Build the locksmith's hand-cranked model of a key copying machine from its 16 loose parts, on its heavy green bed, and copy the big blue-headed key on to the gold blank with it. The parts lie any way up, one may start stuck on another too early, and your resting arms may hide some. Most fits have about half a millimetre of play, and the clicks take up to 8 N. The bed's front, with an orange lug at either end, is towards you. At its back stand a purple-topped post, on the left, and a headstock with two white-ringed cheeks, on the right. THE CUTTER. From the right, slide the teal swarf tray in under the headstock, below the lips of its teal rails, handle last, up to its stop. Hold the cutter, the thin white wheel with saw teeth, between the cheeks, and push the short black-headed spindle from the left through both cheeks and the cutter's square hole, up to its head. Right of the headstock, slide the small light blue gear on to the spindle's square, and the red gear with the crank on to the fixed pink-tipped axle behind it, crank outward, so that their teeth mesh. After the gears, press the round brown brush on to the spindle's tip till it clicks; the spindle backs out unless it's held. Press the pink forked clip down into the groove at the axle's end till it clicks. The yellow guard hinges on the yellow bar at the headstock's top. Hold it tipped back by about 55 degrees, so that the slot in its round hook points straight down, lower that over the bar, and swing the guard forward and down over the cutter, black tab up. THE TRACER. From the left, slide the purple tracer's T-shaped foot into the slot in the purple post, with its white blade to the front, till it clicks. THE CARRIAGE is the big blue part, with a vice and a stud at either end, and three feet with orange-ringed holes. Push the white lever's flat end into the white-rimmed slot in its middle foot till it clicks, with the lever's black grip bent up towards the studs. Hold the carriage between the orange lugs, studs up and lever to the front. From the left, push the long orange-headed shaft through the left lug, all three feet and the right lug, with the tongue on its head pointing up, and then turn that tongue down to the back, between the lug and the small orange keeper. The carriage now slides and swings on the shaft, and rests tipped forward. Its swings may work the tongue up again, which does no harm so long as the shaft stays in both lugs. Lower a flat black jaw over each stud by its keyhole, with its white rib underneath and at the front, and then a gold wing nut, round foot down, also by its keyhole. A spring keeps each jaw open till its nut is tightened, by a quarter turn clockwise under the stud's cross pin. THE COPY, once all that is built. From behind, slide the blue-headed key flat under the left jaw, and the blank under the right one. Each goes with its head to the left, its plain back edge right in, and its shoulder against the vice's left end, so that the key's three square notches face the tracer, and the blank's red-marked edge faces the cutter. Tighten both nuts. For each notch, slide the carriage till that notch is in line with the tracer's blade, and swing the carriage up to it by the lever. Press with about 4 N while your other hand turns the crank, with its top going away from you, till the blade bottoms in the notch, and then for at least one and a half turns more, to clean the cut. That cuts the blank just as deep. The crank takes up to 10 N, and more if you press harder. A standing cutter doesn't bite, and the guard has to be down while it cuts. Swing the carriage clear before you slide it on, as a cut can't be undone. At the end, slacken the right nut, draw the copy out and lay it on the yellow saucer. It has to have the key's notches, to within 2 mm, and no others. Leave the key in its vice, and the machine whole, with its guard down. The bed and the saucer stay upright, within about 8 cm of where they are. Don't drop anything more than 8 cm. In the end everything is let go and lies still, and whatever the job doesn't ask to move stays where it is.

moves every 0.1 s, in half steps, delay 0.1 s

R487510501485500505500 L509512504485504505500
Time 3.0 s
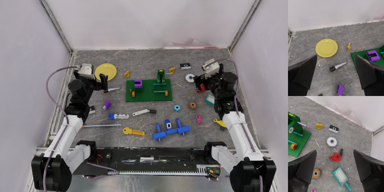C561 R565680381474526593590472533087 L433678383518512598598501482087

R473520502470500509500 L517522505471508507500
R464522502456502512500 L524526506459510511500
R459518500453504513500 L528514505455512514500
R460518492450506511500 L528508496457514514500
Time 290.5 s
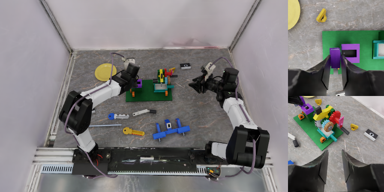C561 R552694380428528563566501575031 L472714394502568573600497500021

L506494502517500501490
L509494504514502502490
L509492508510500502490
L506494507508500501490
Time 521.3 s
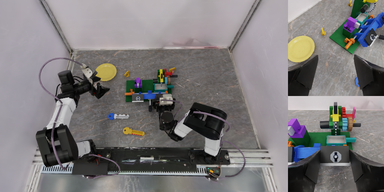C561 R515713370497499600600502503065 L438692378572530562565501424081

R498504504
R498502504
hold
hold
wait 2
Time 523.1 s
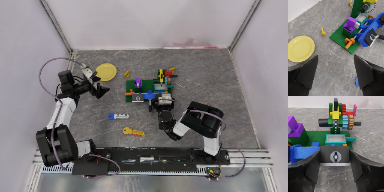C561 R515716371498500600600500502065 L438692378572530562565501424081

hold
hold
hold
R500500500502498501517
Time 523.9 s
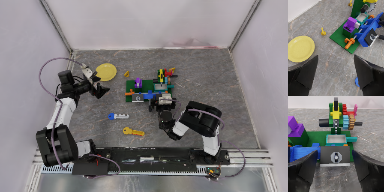C561 R515716372498499600600501502081 L438692378572530562565501424081

hold
R502502496
R502504496
hold
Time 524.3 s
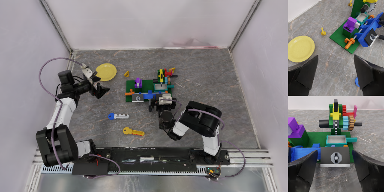C561 R515715372498498600600501502081 L438692378572530562565501424081

hold
hold
hold
R500490480499500497500 L509512519494494504460
R502478460 L518524540490490509460
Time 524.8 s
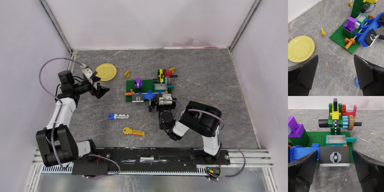C561 R515716372498499600600501502081 L438693378572530562565501424076

R495460470496494490500 L527536564483486515460
R489438489495488485500 L532540579481482518485
R492440509494490484500 L522532572486480518489
R493452536490486476500 L518532575485476520500
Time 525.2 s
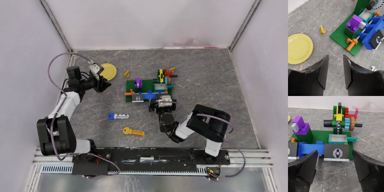C561 R514710367493499600600498507081 L443698386569539561567498426030

R492466560487480470500 L520532576485476520500
R494466576484476467500 L527534585484476522500
R499458574482470471500 L530542582480476522500
R503450564481466472500 L528548577478476521500
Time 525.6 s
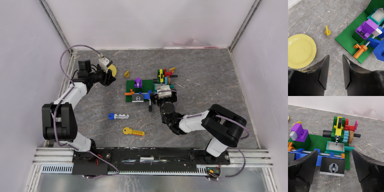C561 R514704376487505599598489513081 L448703397561549562572499430029

R509450556480464474500 L529550575477476523500
R505466535483472480500 L516536550484480517500
R513462525482470481500 L515534546484480517500
R525456517481468483500 L516532544484482517500
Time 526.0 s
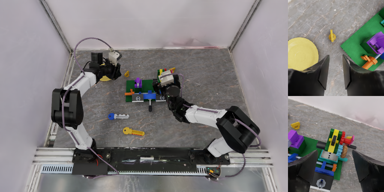C561 R517697385476513596595481526081 L453710408552560561577499436029

R543438522480468485500 L522532555484482517500
R559432519482464490500 L527542548485484515500
R563446505481458494500 L521548533486486513500
R547476492481462494500 L510538517489488511500
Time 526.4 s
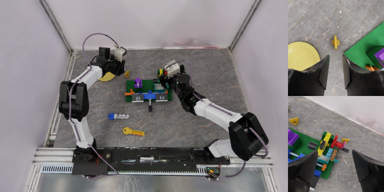C561 R525690391467523592590478538081 L457715417545567560580500440029

R548502479479460498500 L506532511492490508500
R544514473480456502500 L507526509496492505500
R540510473484460506500 L509520508498494504500
R550504469486462512500 L509514508
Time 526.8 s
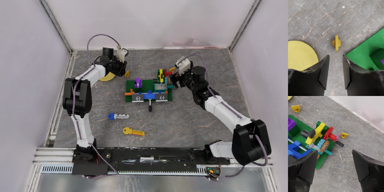C561 R536693391455533583583482553081 L457720418541571558582500442029

R536502457489462515500 L509504508
R535502454491462516500 L509496508
R522498459495470513500 L509494508506498502500
R511496459495472513500 L509494510
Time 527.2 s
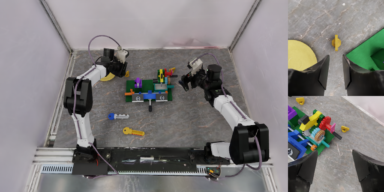C561 R546695388444535575577490563081 L457722418540572557582499443029

R506492459496474514500 L509494508
R513494460496480514500 L508494508
R514492462497482512500 L506496507
R504490469498486510500 L499496506
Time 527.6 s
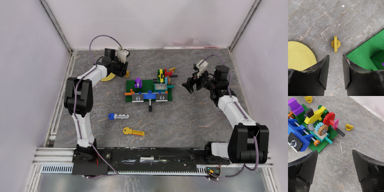C561 R549696385436534569572496570081 L459722419539571558582501443029

R503486473501486509500 L498498504
R505486474501488509500
R509488473499490508500
R510488472498490510500
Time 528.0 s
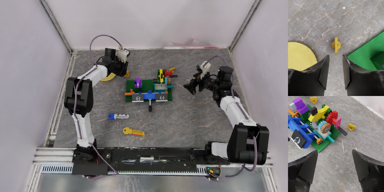C561 R550696383431531566569498573081 L459721419539571559583502444029

R507488473498492510500
R504488476499492508500
R500490480499494506500
R496490483500494504500
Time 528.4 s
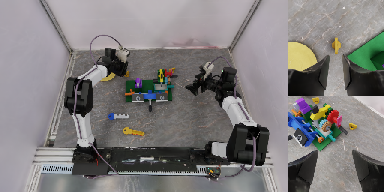C561 R552696381429530564567501574081 L459721419539571559583502444029

R498490484
R497490486
R499490487
R498490488
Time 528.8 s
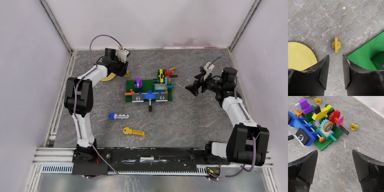C561 R552695381428529563566501575081 L459721419539571559583502444029

R499494491
R500500496
hold
hold
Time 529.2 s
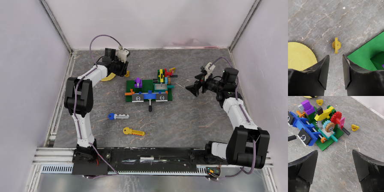C561 R552694379427528562565501576081 L459721419539571559583502444029

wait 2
L504516506
L506530511
L509538515
L508528512
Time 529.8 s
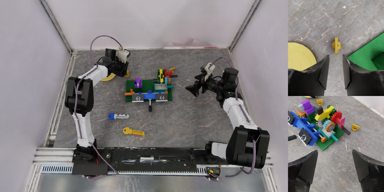C561 R552694379427528562565502576081 L459724420539572558583501444029

L508518512
L510508513505500498500
L510510513505500498500
L509512510
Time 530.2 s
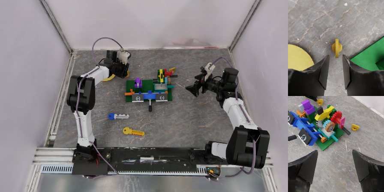C561 R552694379427528562565502576081 L459728421539572558583501444029

L510514507
L508514506
L510514507
L509514504
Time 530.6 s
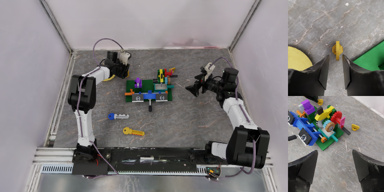C561 R552694379427528562565502576081 L459731422539571558583501444029

L510510502
L509504499
L509502499
L507502499
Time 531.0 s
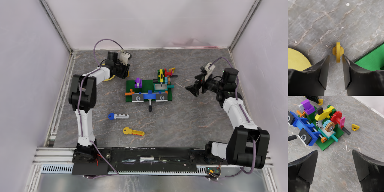C561 R552694379427528562565502576081 L460732423539571559583501444029

L508502497
L506502496
L503504497
L500504496
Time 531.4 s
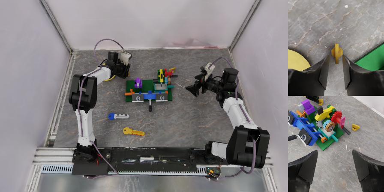C561 R552694379427528562565502576081 L461731423539570559582501443029

L497506497
L497506497
L497506497
L497506497
L497506497
L497506497497498501471
L497506497497498501471
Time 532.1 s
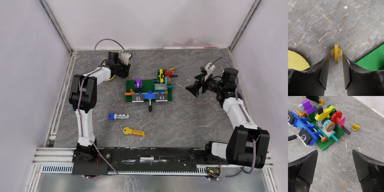C561 R552694379427528562565502576081 L461731423539570559582501443024

L497506497497500501481
L498506495498500499494
L498506495498500499494
L498504495498500499494
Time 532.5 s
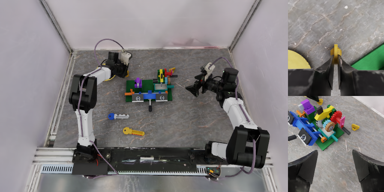C561 R552694379427528562565502576081 L461731423539570560583502444006

L498504495
L498506495
L498504495
L498504495
L500504496
L501504494
L501504494
L501504494
L501504494
L501504494
L501504494
L500504496
L500504496
L496482494
L492460494497498501494
L491428485499496502494
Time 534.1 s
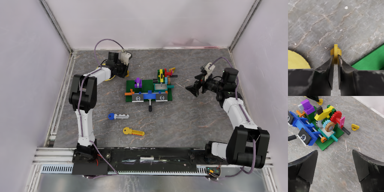C561 R552694379427528562565502576081 L461731423539570560583501444006

L492396479503494503494
L481364464513484505494
L469334461525476508494
L473354476530478506494
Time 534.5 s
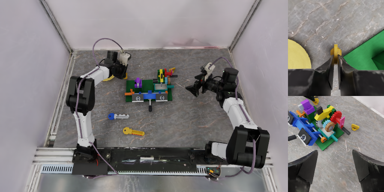C561 R552694379427528562565502576081 L458726415536575555584499446006

L470356472534476508494
L466374462534472508494
L452384434533464510494
L444368426538460507494
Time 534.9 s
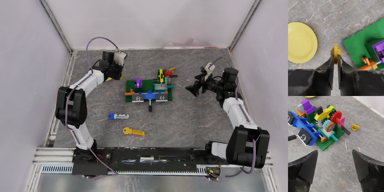C561 R552694379427528562565502576081 L454713405527573563589507454006

L471376435544456504494
L494400443545454502494
L511432463539460501494
L532454481536464498494
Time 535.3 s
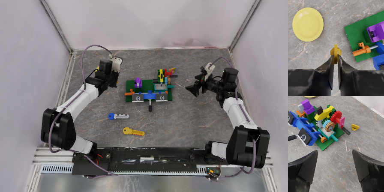C561 R552694379427528562565502576081 L451703389515567573593515467006

L542456498537464494494
L559454499543464490494
L547444511540470489494
L544442508544470484494
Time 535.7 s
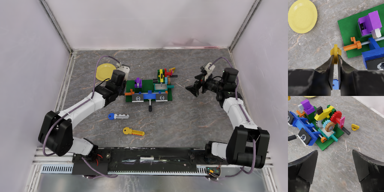C561 R552694379427528562565502576081 L460707380507564576595520475006

L544440504545470482494
L556450487545470480494
L551444493541476480494
L547438492543474475494
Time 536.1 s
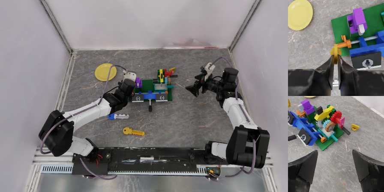C561 R552694379427528562565502576081 L468709374503558582596521482006

L540438487546470474494
L549446471547470472494
L544444479541476474494
L547438481541478465494
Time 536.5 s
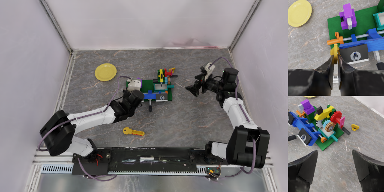C561 R552694379427528562565502576081 L472710368498548587597522490006

L556432480542484457494
L562430472545486456494
L564424477543490455494
L569426481539494454494
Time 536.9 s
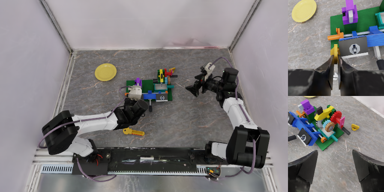C561 R552694379427528562565502576081 L472712363492540591598522499006

L570432484535496454494
L571436487533498453494
L569436492530500456494
L567440496525504456494
